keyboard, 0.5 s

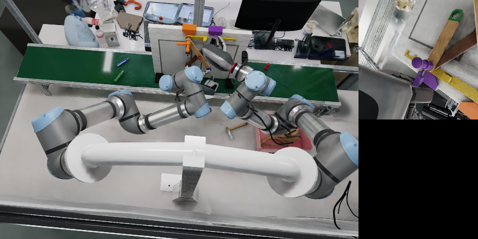R 181 987 863, 14 31 94, -99 0 15, 13, tips -36 114 196, -34 143 197, -24 122 123, -46 121 109, -64 115 91. L 178 1204 799, 21 17 96, 57 78 -26, 33, tips 40 106 197, 36 154 198, 26 121 119, 47 120 105, 66 113 87. Camera 1623, 0 92 40, 100 0 0

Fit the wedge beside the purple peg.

R> a1 f13 x13 L> z4
